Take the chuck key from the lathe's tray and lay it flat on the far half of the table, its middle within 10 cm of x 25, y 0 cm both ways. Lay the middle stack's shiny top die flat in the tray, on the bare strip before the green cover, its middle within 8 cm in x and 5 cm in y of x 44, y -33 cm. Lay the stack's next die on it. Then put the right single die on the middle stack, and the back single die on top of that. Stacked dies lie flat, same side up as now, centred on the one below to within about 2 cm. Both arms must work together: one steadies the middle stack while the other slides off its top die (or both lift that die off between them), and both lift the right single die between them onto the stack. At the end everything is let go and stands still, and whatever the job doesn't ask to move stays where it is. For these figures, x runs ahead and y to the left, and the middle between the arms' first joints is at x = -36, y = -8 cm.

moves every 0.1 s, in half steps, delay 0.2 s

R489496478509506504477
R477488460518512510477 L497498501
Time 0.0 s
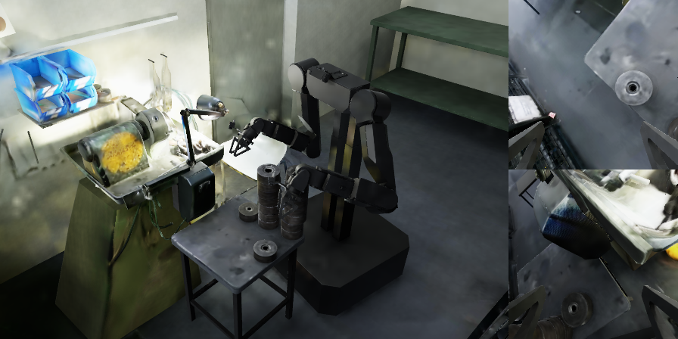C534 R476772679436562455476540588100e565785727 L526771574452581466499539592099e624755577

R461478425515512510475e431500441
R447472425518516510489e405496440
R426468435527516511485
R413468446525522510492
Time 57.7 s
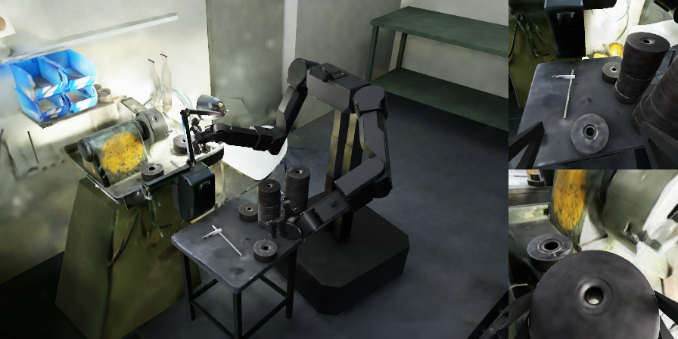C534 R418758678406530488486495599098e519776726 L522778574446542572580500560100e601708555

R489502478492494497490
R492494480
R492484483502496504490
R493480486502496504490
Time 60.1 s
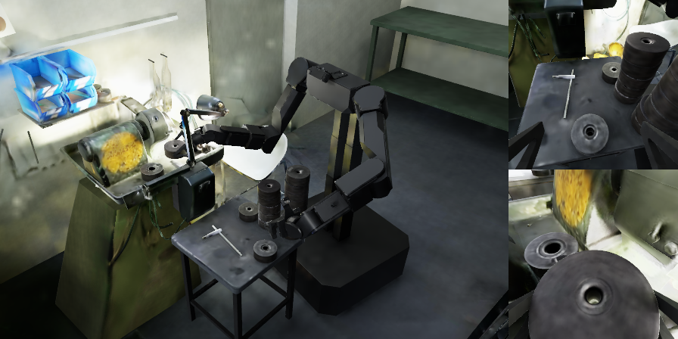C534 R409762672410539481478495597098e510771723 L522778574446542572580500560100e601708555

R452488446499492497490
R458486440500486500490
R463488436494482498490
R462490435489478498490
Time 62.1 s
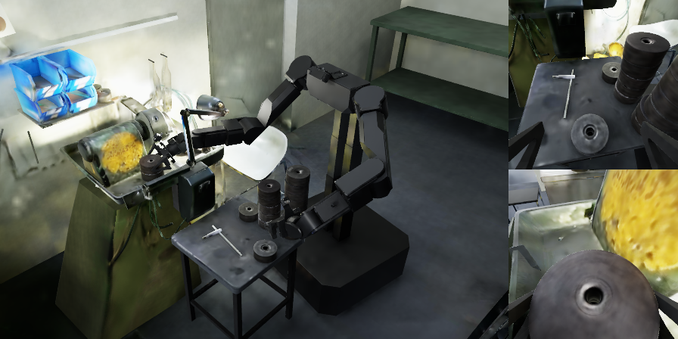C534 R389766649419542460456499590098e491754713 L522778574446542572580500560100e601708555

R511530498499500494490
R512536496500500493490
R514538497500500493490
R514538497500500493490
R514538497500500493490
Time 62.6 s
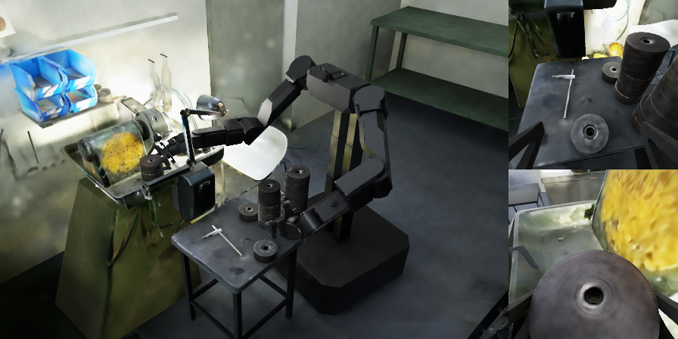C534 R389766649418541460456499590098e491754713 L522778574446542572580500560100e601708555

R514538497501500491490
R514538497501500491490
R514538497501500491490
R512536496501498491490
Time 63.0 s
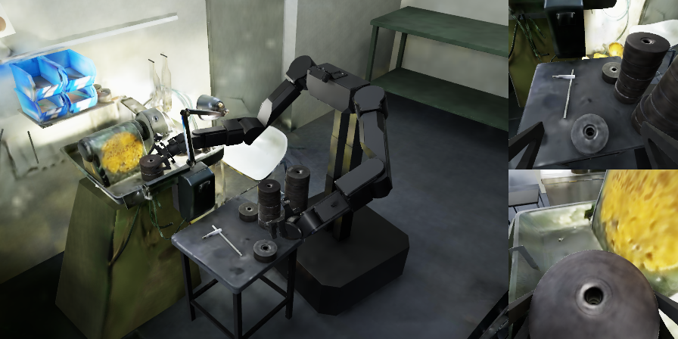C534 R389766649418541460456499590098e491754713 L522778574446542572580500560100e601708555

R512536496500498493490
R510534500502500494490
R509534501502500494490
R508532503503500492490
R508532503502500494490
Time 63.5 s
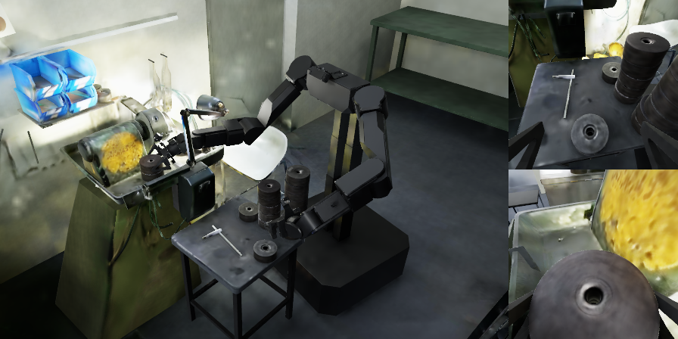C534 R389766649418541460456500590098e491754713 L522778574446542572580500560100e601708555

R508528503
R508528503503500495490
R506524502
R504522501
R506522502
R495514494502500497514
R483510489
R491502496
R504486505
R504476505
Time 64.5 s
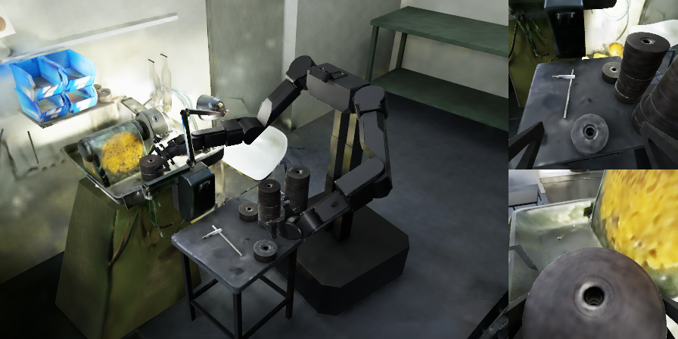C534 R388769648419544460456501590100e491753712 L522778574446542572580500560100e601708555

R499476502
R496488502
R496488502
R496488502
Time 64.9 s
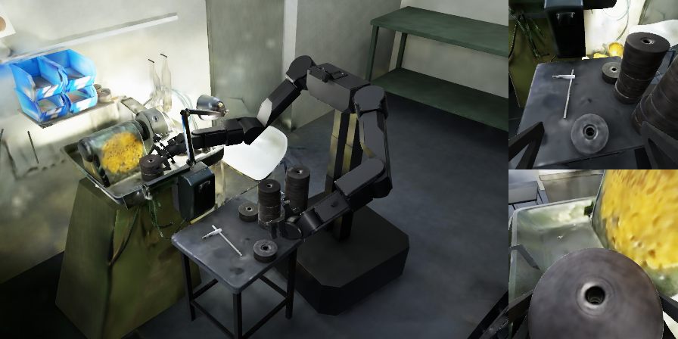C534 R389767648419543460456501590100e491753712 L522778574446542572580500560100e601708555

R496488502
R496488502
R497490501
R498490499
R498492499
R497496501
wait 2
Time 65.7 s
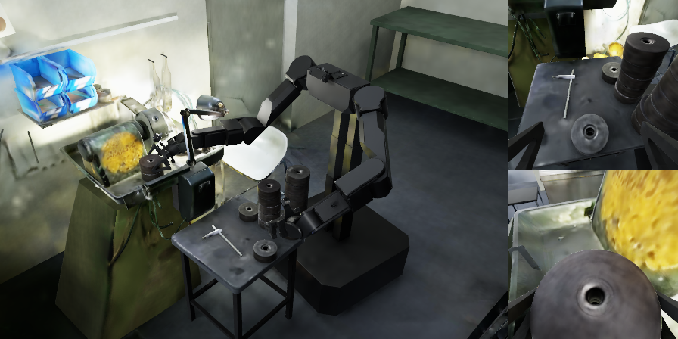C534 R389766648419544460456501590100e491753713 L521779574444543570579504561100e606709555

R503486502499498502500 L534522521489498509500
R505470506497496505500 L568544539478494521500
R510454507493496510500 L610556565480496518468
R513456509494498508500 L609556574480496515468
R522468517494504508500 L592540585482500519474
R527474524496510509500 L590536585481498521493
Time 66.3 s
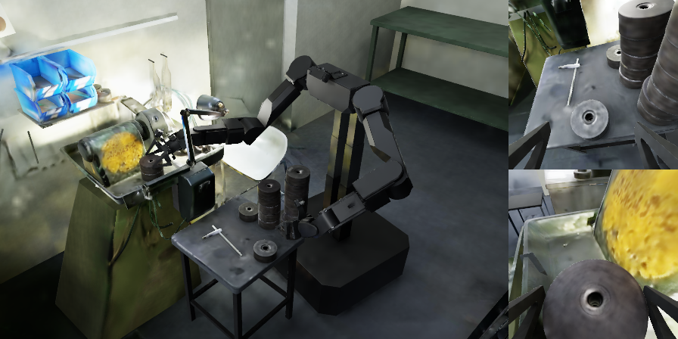C534 R391758649418537457454500589101e493756715 L538790581432547556572529563065e622711556

R532494534501514506500 L593540580480496518500
R532502539502514504500 L596540583482494516500
R533508540503510499461 L590542585480494518500e556534521
R533514544505508493461 L589542592482494516500e546544524
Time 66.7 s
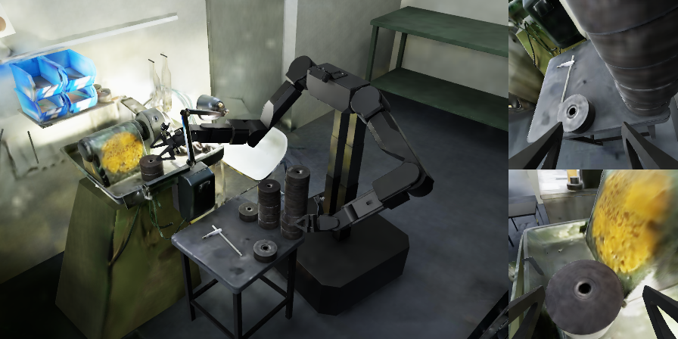C534 R396755656413534465462497592093e497761718 L553798594421544543561554557060e636716559

R536522551508508491466 L573540591482490516500
R540526551508506491487 L559536591480492518500
R552522552508506496500 L536540604482492516500
R560516551506510502500 L522550617483492515500
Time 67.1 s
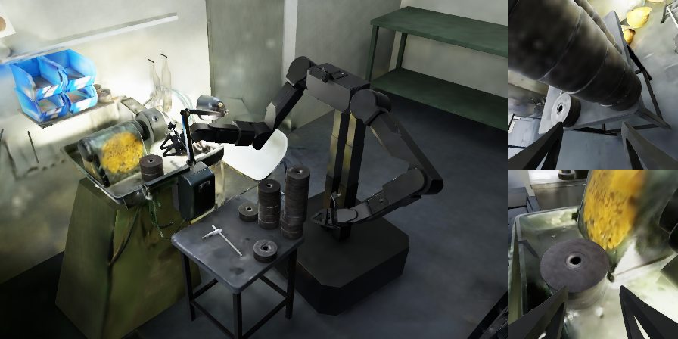C534 R405759664414542470464495593051e504767723 L565805608412539527547574548060e640729565

R573506531505506506500 L492546611482494519500
R581502512507502507500 L473552596479492517500
R587498494506500509500e567538502 L450548584478490519500
R595502475503498507500e569536491 L436544580479490520500
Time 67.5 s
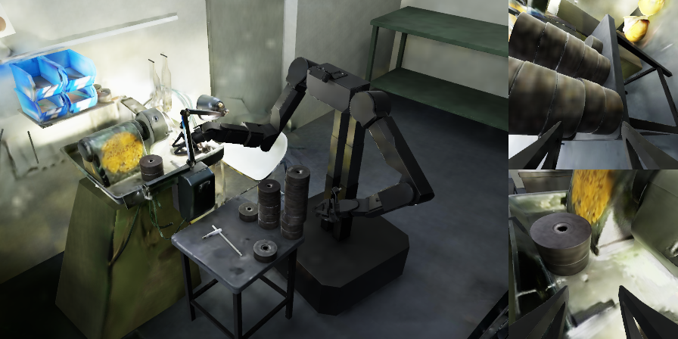C534 R415760672411540477470488595051e513773727 L564812627406530518535586538060e637746573

R601506472502492504500 L422540568476488520500
R600504481505488506500 L420542564476488518500
R603502488504488505500 L420540564476488518500
R607504486502486501500 L418540563476488518500
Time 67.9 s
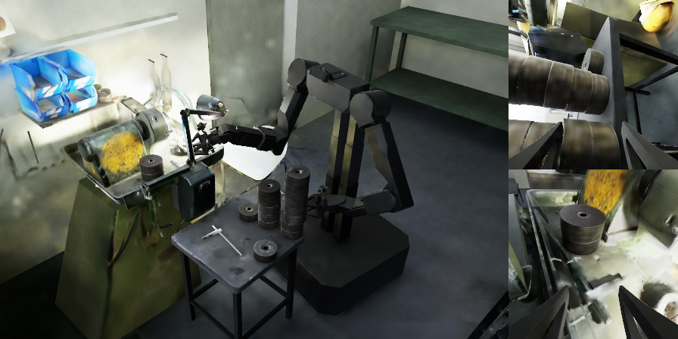C534 R434760668410536475467483593051e525779730 L549818643402517507519595524060e628764589

R614508478498480499500 L427538557478490514500
R614512481498478496500 L436536548478490511500
R590536482496470495500 L452532535483490508500
R564554473496464495500 L460528531487492505500
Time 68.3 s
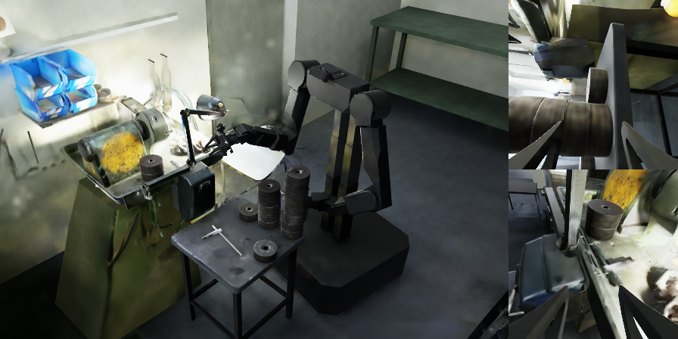C534 R457761664415535461453483587051e537782738 L533823656400504497503600507060e615777606

R543572486503466495500e521492565 L473520525489496505500
R536578490503464495500 L480516515492496502500
R532586495504466491507 L491512506494496501500
R526594501507466490507 L494506501
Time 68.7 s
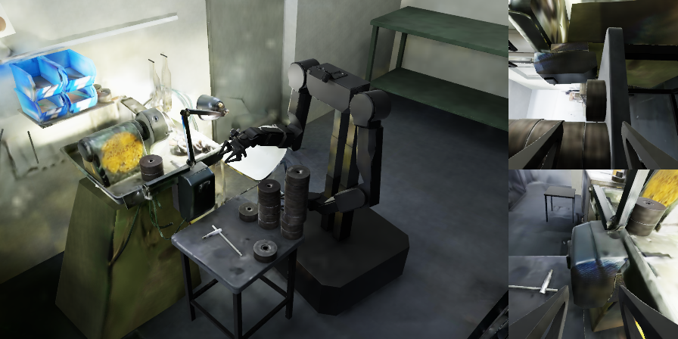C534 R468770658430533437430487571053e541781749 L528826660400500494500600501060e610780613

R523592501506464492507 L499504502
R524594504506466492500
R520596509507468493505
R522596510507466490500
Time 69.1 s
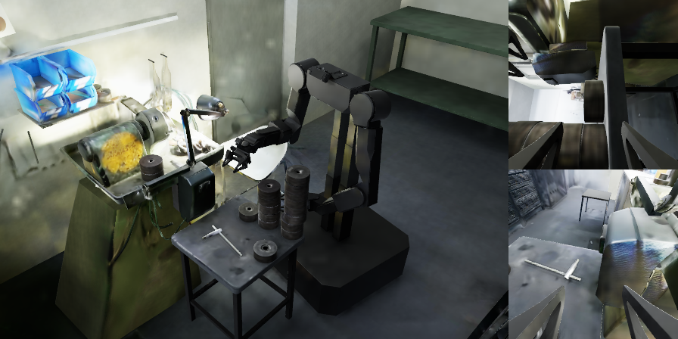C534 R473780656447533422415487552060e539777759 L527827660400500494500600500060e609780614

R518594512507466490505
R511590515507466490500
R508584513506466492505
R501576513505468493500e448480498
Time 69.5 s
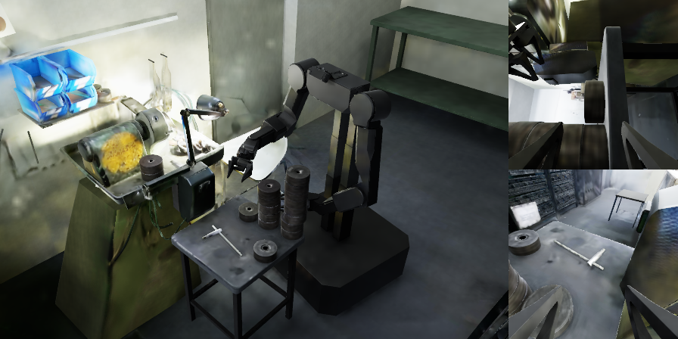C534 R482794656474534410404492525066e532772766 L527827660400500493500600500060e609780615

R503578514507470493510e448482491
R503580514507470493509
R504576515506466495528
R499576516509470494524
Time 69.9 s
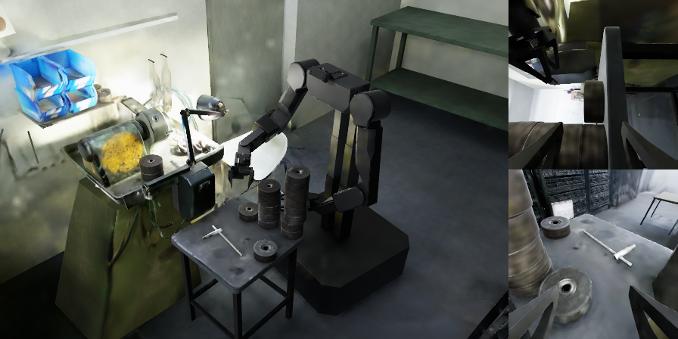C534 R488806656504532405400495494082e520768764 L527827660400500493500600500060e609780615

R498570513509474494513
R499564512506476495500
R496554509506480495500
R494546505508486496500
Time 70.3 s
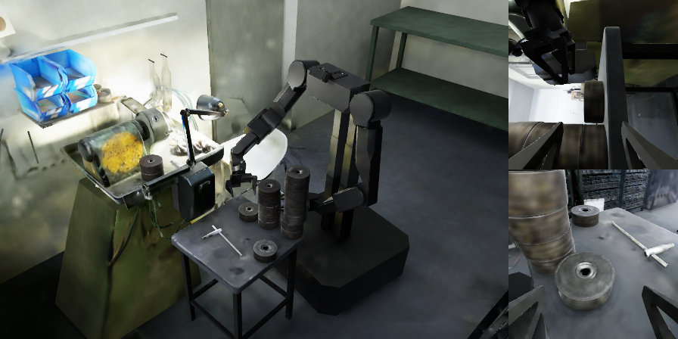C534 R491815657525531408404497473100e511765759 L527827660400500493500600500060e609780615

R495536504507490497500
R499528502505494496500
R498520499
R496514499
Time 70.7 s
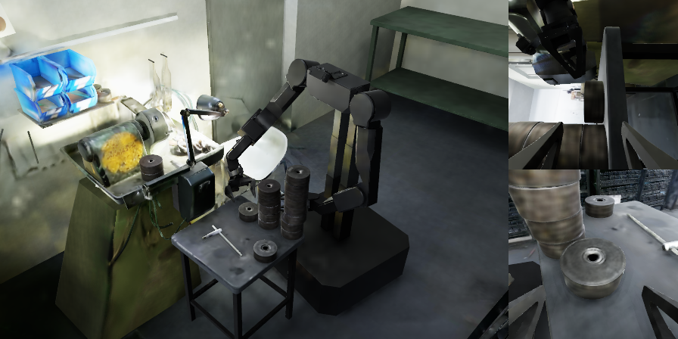C534 R491821658534533412407500464100e505763755 L527827660400500493500600500060e609780615

R494510498
R494508498
R494508498
R496506499
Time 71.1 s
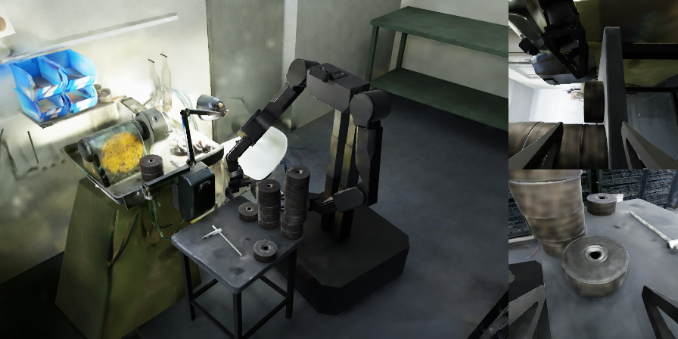C534 R491822658534533412407501464100e505763754 L527827660400500493500600500060e609780615

R497504501
hold
hold
hold
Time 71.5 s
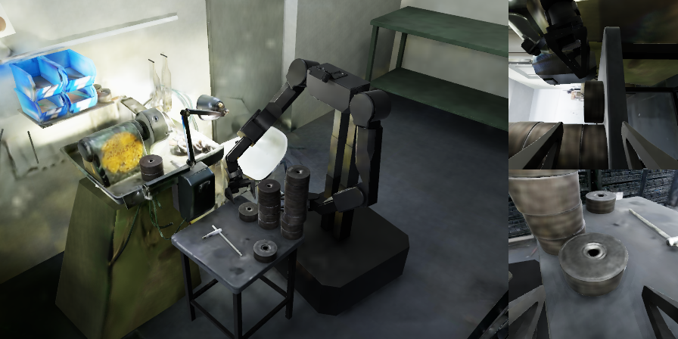C534 R490823658533534412406501465100e505764750 L527827660400500493500600500060e609780615

R511514473
R521528449
R529522433
R527514439
R514506459
R508504471
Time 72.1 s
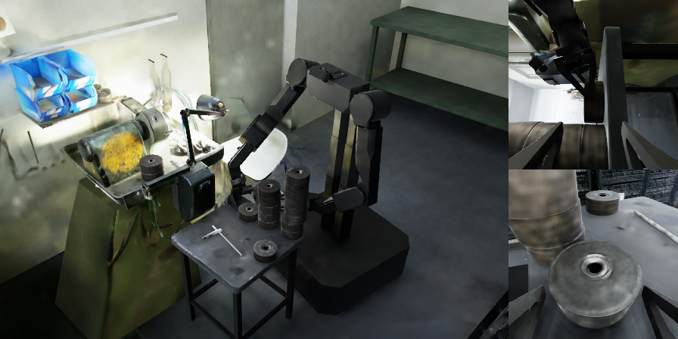C534 R496826645534533412407501464100e506766744 L527827660400500493500600500060e609780615

R504500481
R502500487
R501500496
hold
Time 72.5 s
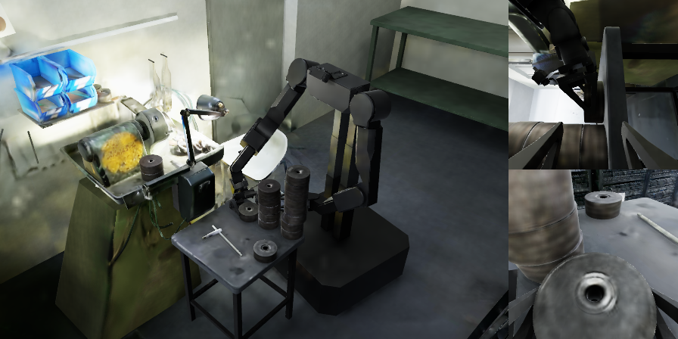C534 R497827642534534412407501464100e506768740 L527827660400500493500600500060e609780615

hold
hold
R499500502500500500476
R499500502500500500476
R499500502500500500480
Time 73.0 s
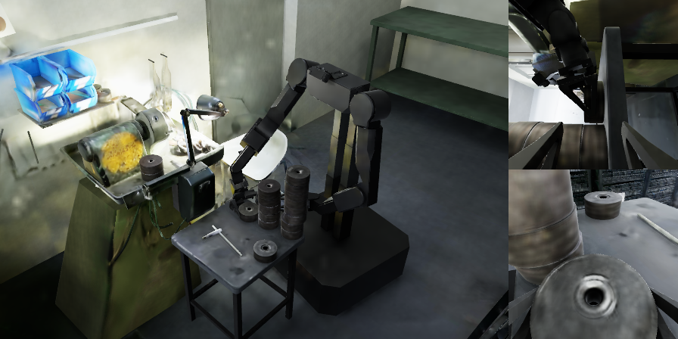C534 R497827642534534412407501464097e506768740 L527827660400500493500600500060e609780615

R499500502500500500480
R499500502500500500480
R496498524500498500490
R493496549500496500490
R508498563502494501490
R517496567501492503490
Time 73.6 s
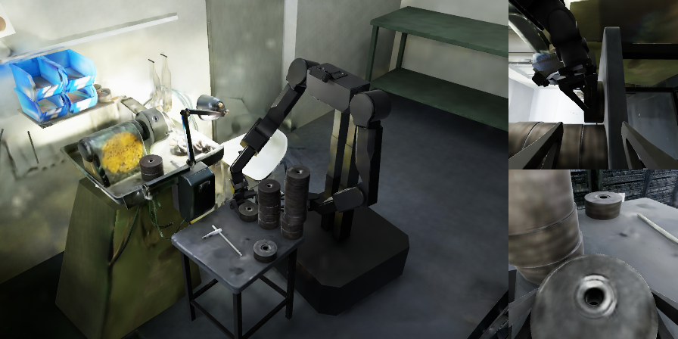C534 R497827645536534413407501462097e506767743 L527827660400500493500600500060e609780615

R538496558499492502490
R553494546500490500490
R565492537498490499490
R570494536497492498490
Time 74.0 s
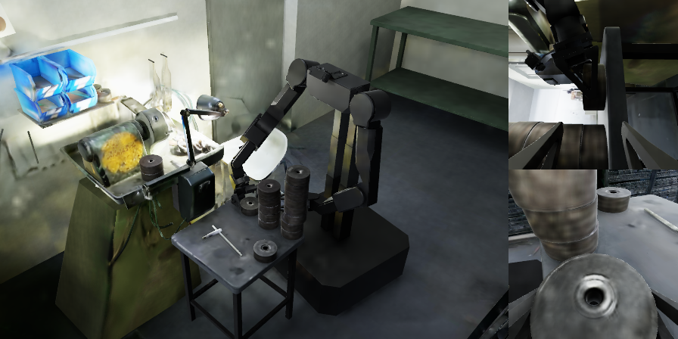C534 R501827655538535414409500459097e508766751 L527827660400500493500600500060e609780615

R542494517497494498490
R514494500499494497490
R497494493
hold
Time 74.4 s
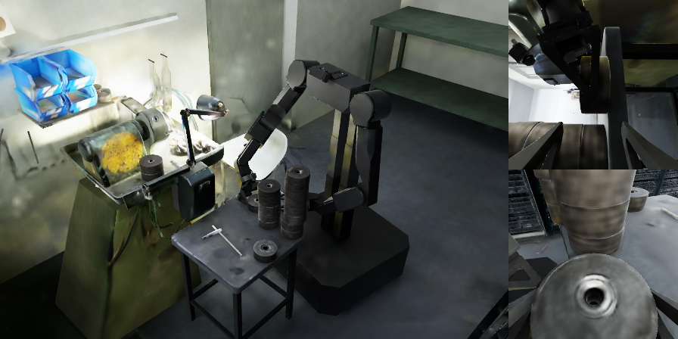C534 R507827658540535415410500457097e510766755 L527827660400500493500600500060e609780615

R501496498
R501496498
R501496498
R501496498
R501496498
hold
L475500498
L451500498
L438498494
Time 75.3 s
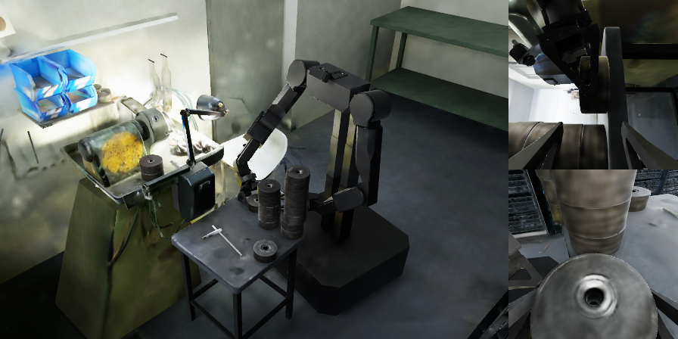C534 R507827658541535416410501456097e510766755 L527827661400500494500600500060e608780616

L435492485
L452496482
L466500486
L478500490
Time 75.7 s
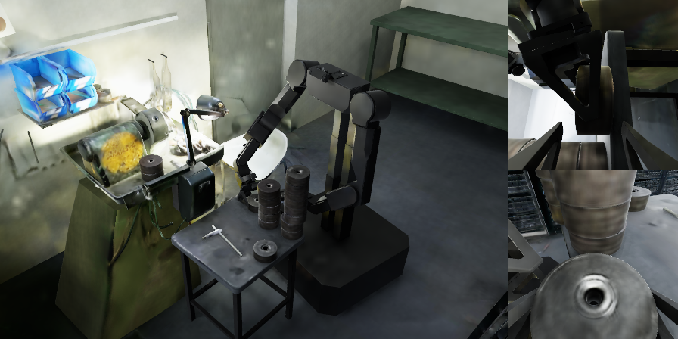C534 R507827658541535416410501456097e510766755 L517827661400500494500600501060e602781618

L485498490
L489498488
L491498489
L490496490
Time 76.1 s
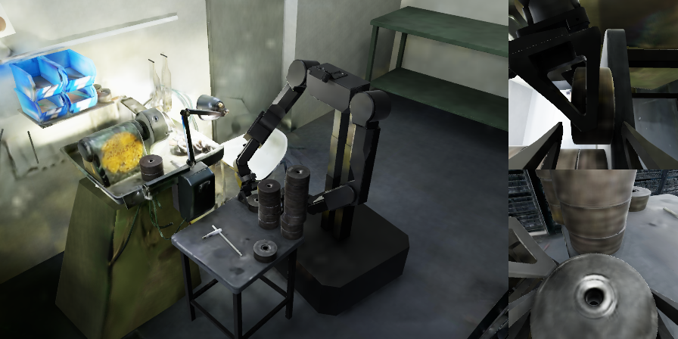C534 R507827658541535416410501456097e510766755 L515828661400500494500600501060e600780618

L491496492
L492496494500500500465
L497498498500500500465
L498496499500500500480
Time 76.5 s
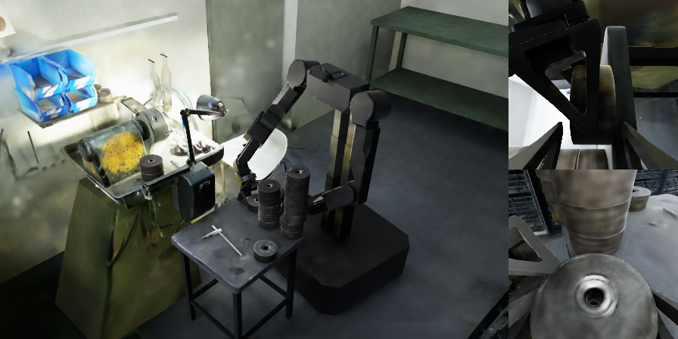C534 R507827658541535416410501456097e510766755 L514827660400500493500600501043e600780618

L498498499500500500486
L498500499500500500486
L500500500500500500486
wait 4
R496480492494500501490 L489478505502502504490
R490460483492500502490 L479458513504502508490
R492446480489500502490 L474440516505502511490
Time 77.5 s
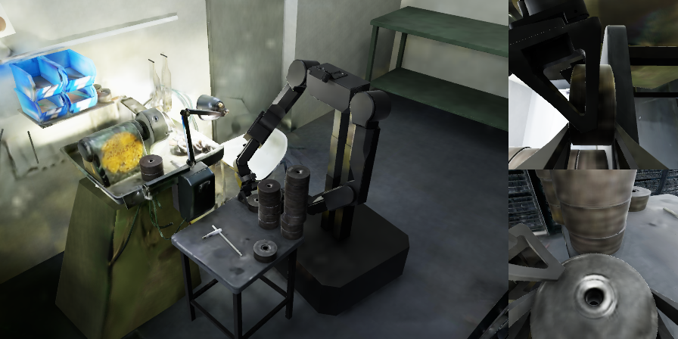C534 R507827658541535416410501456097e509766755 L514827660400501493501600500041e600780618

R491428474483500503490 L470424519507502514490
R494410477483500503490 L473406518508504517490
R496400481483500503490 L478396519509504516490
R501390484483498503490 L484384520507504514490
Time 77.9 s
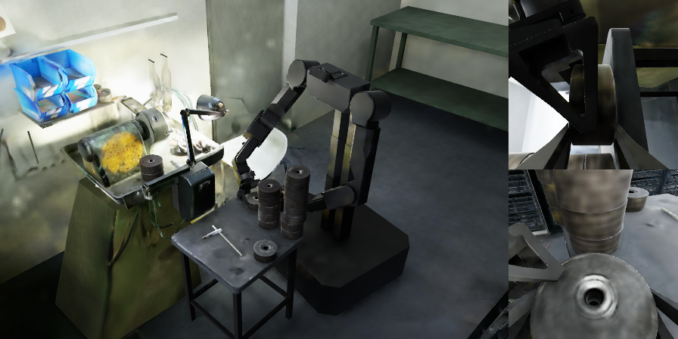C534 R505821659541537416410501457097e509764759 L512821661400502493502600499041e601779615

R504384483484498502490 L486376520509502516490
R505372482483496503490 L488364514509502516490
R506364480482496502490 L489356512509502516490
R508358481482496502490 L492350509510502517490
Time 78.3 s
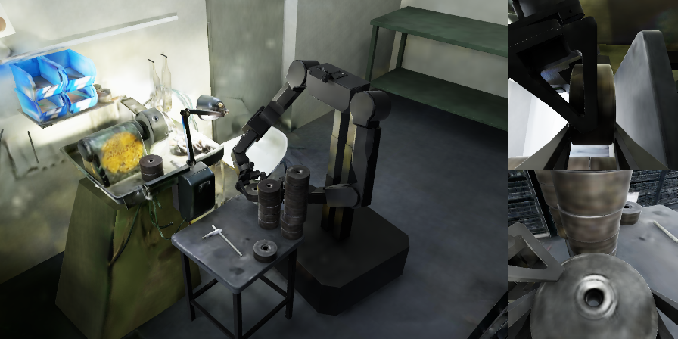C534 R505806660541537417410502456097e509761764 L512807662400502491502600499041e603777609

R510358482483496503490 L494348508510502517490
R512358482483494503490 L495348507509500518490
R511358481482492505490e482480509 L496348502509500518490
R516362470482492505490e476482496 L501352491508498517490
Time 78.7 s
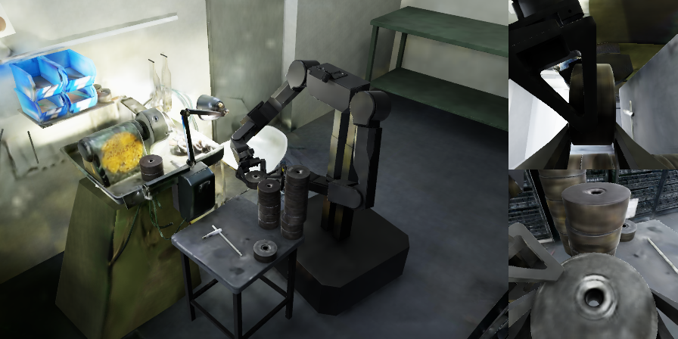C534 R505788661543537418411503455097e506757768 L513789663401502490502600499041e603775603

R523366463481492504490 L509358480508498517490
R538386451483488503490 L520378470510496517490
R544404446486486503490 L529396461510494514490
R553428437484484502490 L535422456508492513490
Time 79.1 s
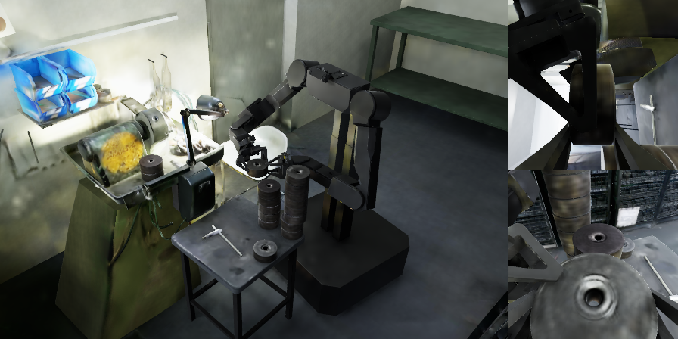C534 R508773655546536419413501451097e502754766 L516773658401501486501600499041e606772597

R558444433484482502490 L539440449507490514490
R559456431487482501490 L540454448508488513490
R562460431488482499490 L540458448509486511490
R558462433487482498490 L538460448507488512490
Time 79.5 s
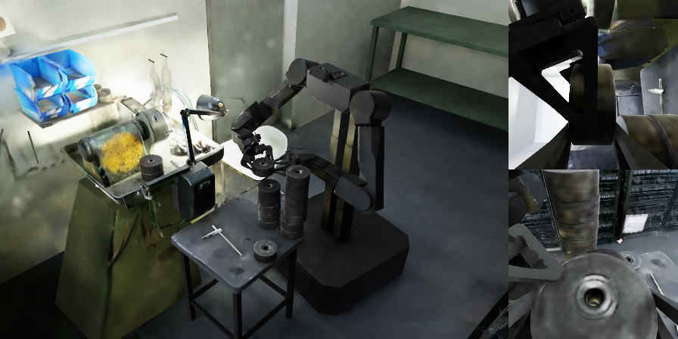C534 R515769646552535422417500445097e499756757 L522770649402500479500600498041e612769592

R557460435487482498490 L535462452507488512490
R546468444487486498490 L525468459507492512490
R537474453487488498490 L515474467507494512490
R526478465489492498490 L506480480505496511490
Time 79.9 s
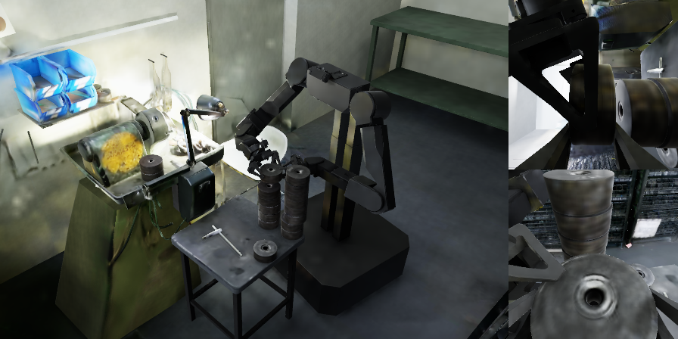C534 R523770636558535426421500438097e498759746 L530771639404500471500600499041e620766589

R522480474491494499490 L501482488505498511490
R518480481488496499490 L496482495504500512490
R517480482488496499490 L498484496502500511490
R518492491494496498490 L503492499504500505490
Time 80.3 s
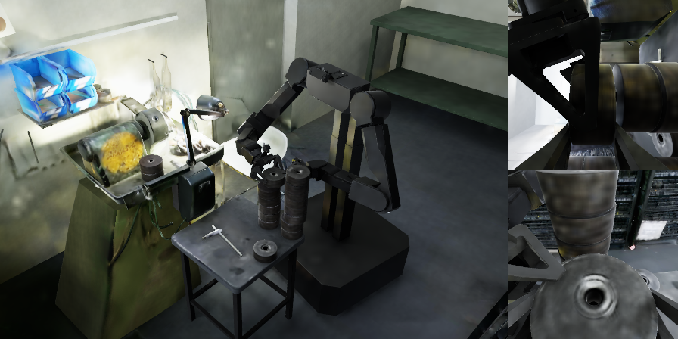C534 R524773633559535427423500437097e498761742 L531773636405499469499600500041e623765588

R518502498498498496490 L506500502502500501490
R517512504502498497490 L511510502502500497490
R514518507506500499490 L513516499501500496490
R513516506 L512512501
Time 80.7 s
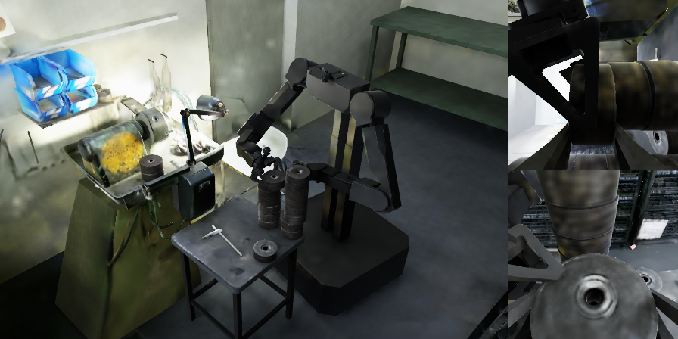C534 R525775633560535428423501436097e499762741 L532776637405500469501600500041e623765588

R509508504 L509510501
R509506504 L507508500
R509508504 L507508500
R508508503 L507506500
R509506504 L507506500
R508506503 L507506500
R508506503 L506506502
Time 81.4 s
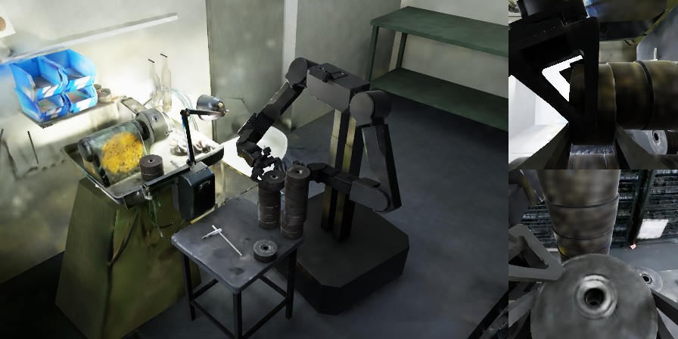C534 R525775633559535428423500437097e499762741 L532776637405500470500600500041e624765588

R507506505 L506506502
R507506505 L506506502
R507506505 L504504501
R505506503
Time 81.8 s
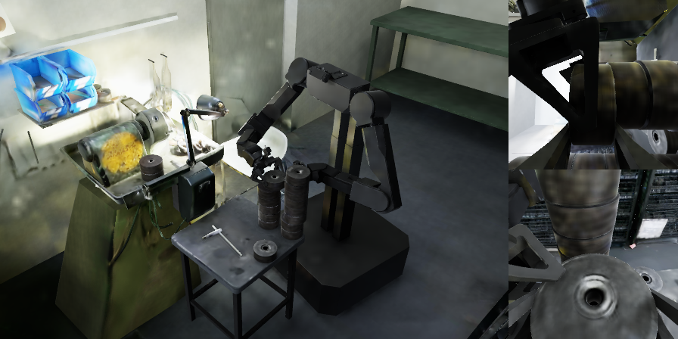C534 R525775633559535428423500437097e499762742 L532776637405500470500600500041e624765588

R503506502
R503506502
R496506499 L501502498500500500520
R487506498498500499490 L501502498500500500520
R487486491494500501490 L504502501500500500516
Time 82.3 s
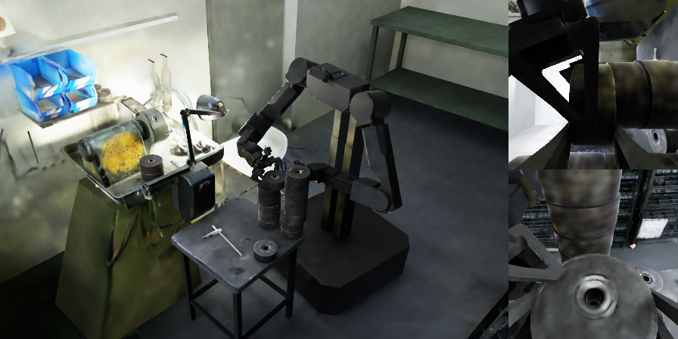C534 R525775633560535428423500436097e499762742 L533776637405501469501600500051e625765588

R485468483492502502490 L503498502
R477440470484502502490 L517498507
R469416460479500503490 L528498512
R463420455480500501490 L541500518
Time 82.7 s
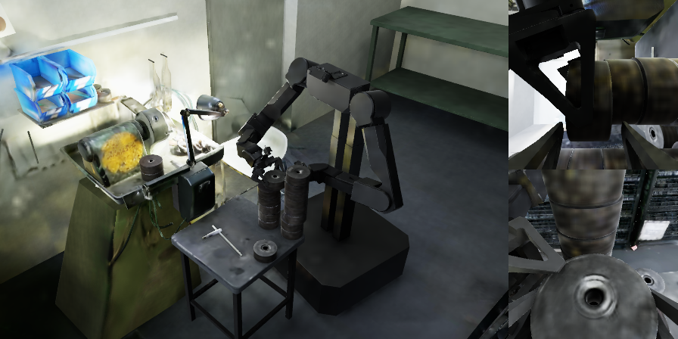C534 R525775633561534429424500435097e499762741 L535777636405501468501600500059e627765588

R457422454480502501490 L544494520
R453420456479504503490 L543494519
R456420458479502503490 L536494518
R466448472486502503490 L523492513
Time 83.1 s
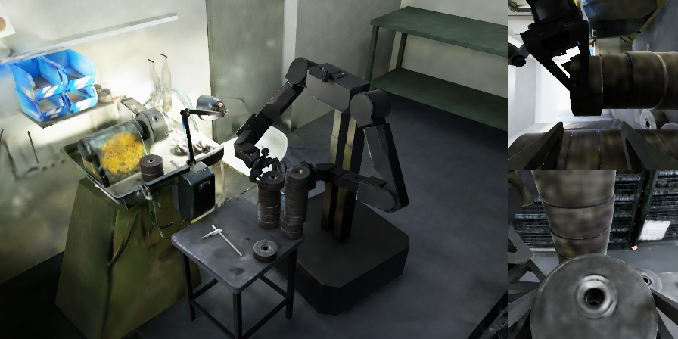C534 R522775631562534429424501435097e497761739 L544778639405501468502600499059e631765589

R474476482494506501490 L512492511
R487494491499506502490 L503490507
R494512498503506502490 L501492506
R492506497 L499492504
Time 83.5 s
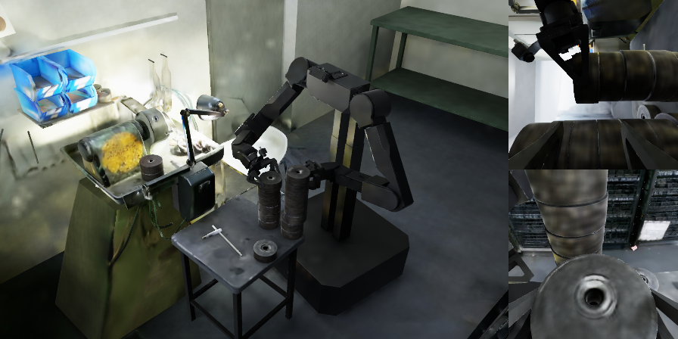C534 R521775631562534429424501435097e497760738 L546778640405502469502600500059e634764589

R489502498 L499492504
R488500497 L499492504
R488500497 L499492504
R488500497 L498494503
